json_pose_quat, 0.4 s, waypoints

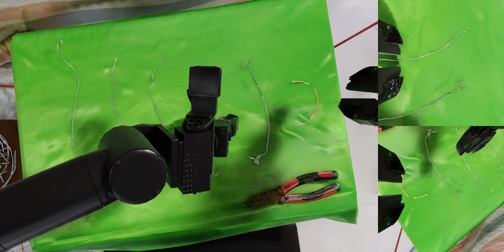R 406 -305 143, 23 38 -89, 86 -51 1, 19. L 403 -72 29, 27 -23 -93, -22 -96 17, 19. Camera 354 -13 773, 6 0 -100, -14 -99 -1
{"right": {"position": [0.406, -0.305, 0.143], "rotation": [0.110, -0.844, -0.484, -0.202], "gripper": 0.019}, "left": {"position": [0.403, -0.072, 0.029], "rotation": [0.104, 0.978, -0.098, 0.149], "gripper": 0.019}}

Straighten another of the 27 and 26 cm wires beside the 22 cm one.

{"right": {"rotation": [0.111, -0.845, -0.483, -0.201], "gripper": 0.020}, "left": {"position": [0.401, -0.049, 0.093], "rotation": [0.104, 0.979, -0.097, 0.148], "gripper": 0.020}}
